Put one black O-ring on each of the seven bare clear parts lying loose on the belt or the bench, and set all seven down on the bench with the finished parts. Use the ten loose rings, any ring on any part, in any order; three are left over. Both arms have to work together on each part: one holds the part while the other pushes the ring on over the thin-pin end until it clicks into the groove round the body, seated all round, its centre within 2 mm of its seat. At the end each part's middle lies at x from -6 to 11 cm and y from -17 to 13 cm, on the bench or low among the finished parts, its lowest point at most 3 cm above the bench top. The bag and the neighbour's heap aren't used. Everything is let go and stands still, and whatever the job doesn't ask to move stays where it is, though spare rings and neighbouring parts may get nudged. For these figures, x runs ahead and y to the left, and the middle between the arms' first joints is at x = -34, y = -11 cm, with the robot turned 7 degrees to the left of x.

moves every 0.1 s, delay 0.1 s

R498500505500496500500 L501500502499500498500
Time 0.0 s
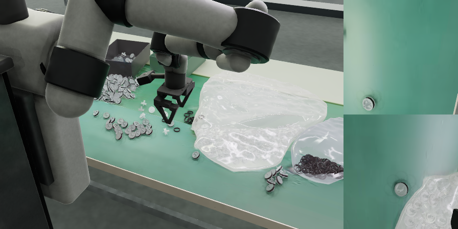C534 R501637450499600503541498591089e529551378 L419639486499600498458498409089e348551463

R496501508499493500500 L502500504498501497500
R491500519499489499500 L504500508497501495500
R487500525499487499500 L504501511497500494500
R484499533500486499460e496501532 L503501513498500494460e501491498
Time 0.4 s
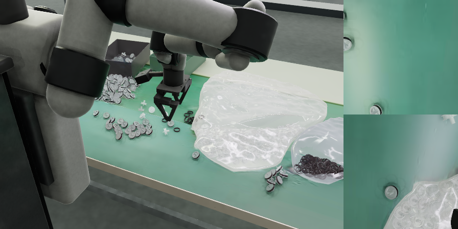C534 R500637456501600502532498595089e529552382 L422638488505600496455498411089e347551463

R483500534500487500460e495501534 L503501510497501494460e502490499
R486498530500490500460 L503498511498500496460
R485498529500490500476 L507496512499501495460
R485499531500488499492 L507499510498501494476
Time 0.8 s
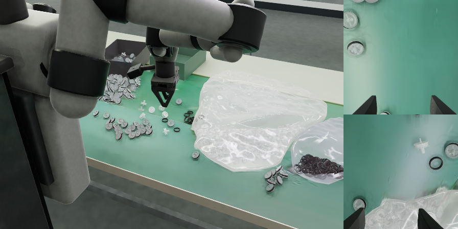C534 R494637467501600502516498599035e528553393 L423638492511599492454498411031e347549462

R488499525500491499500 L504500507498500495491
R487498525500490499500 L502502507497500495500
R488500528499488499500 L504501508496501494500
R486498531500486499500 L502500511497500494500
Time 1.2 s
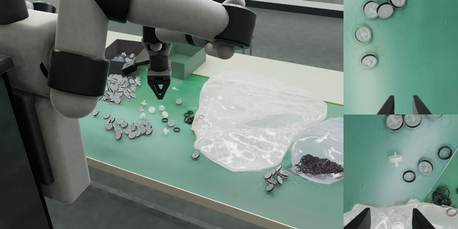C534 R490637480502600502500498600030e525556403 L427637496520597489451500413013e347549463

R485498528500485499500 L502501508496501493500
R488500524499485499500 L502501507496501493500
R490500523499486499500 L501501507496500494500
R490499521499486499500 L500501504497500495500
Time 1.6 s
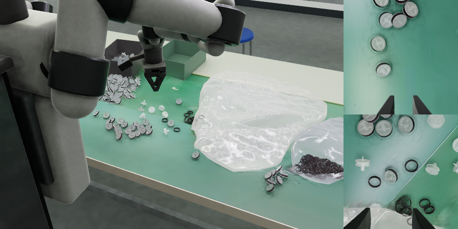C534 R485636490503600503479498598030e522558411 L429637499529594485450501414013e347550463

R490499519500486499500 L499501503497500495500
R494500511500491499500 L498502502498500497500
R496500508499492499500 L497502501
R497500509499491499500 L498501500
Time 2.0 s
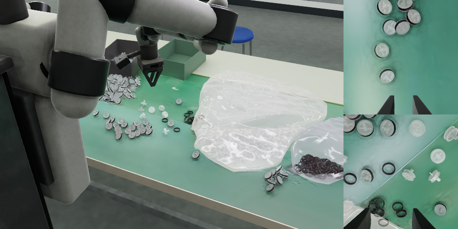C534 R482636495504600503465498593030e520559415 L429637499533593482449502414013e346551463

R496499510500492499500 L498501500
R496500508500492499500 L498501500
R497501506499492499500 L498501500
R498500506499494499500
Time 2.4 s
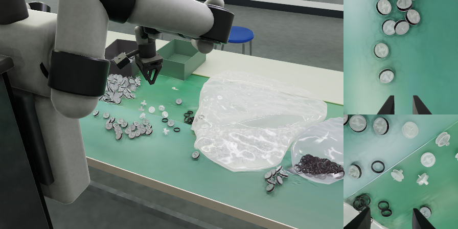C534 R481636499504600504454498589030e518560418 L429637499533593482449501414013e346551463

R498500505499494499500
R498500503499495499500
R499500504500495499500
R499500504500494499500
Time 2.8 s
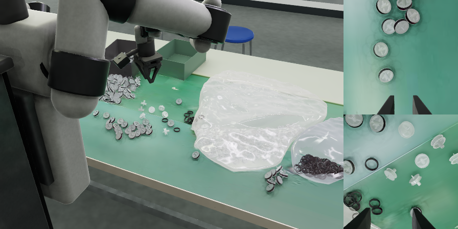C534 R480636501505600504448499585030e517560420 L429637499533593482449501414013e346550463

R499500504500495499500e496495505
R499500502e497495504
hold
R498501500
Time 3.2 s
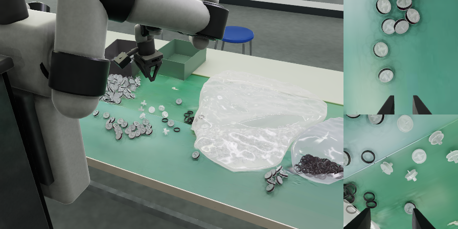C534 R481635502507600505444499583030e516559421 L429637499533593482449501414013e346550463

R498502499
R498501499
R498501499
hold
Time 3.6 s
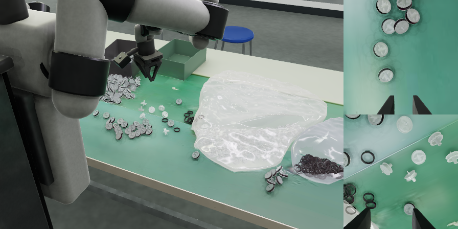C534 R481635502506600505444499583030e516559421 L429637499533593482449501414013e346550463

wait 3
R503504498
R506507496499501501500
R514514489
R522520484499503501500
